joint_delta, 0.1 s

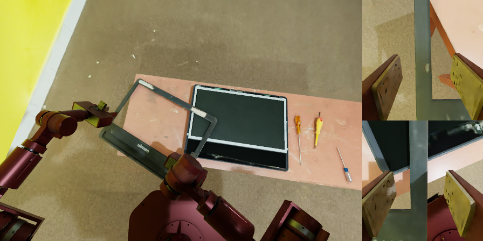R joints 151 -114 -134 -59 -23 91 79, 425 -49 95, 26 -25 -93, -52 -85 8, 41. L joints 26 81 -59 -60 -32 49 14, 657 320 54, 38 -32 -87, -53 -84 8, 41. Base. Head 0 74. Camera 397 -1 817, 27 -1 -96, -1 -100 1

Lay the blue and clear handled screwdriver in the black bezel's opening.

R489516501461500519485499 L502498500497501504499499 B500500500
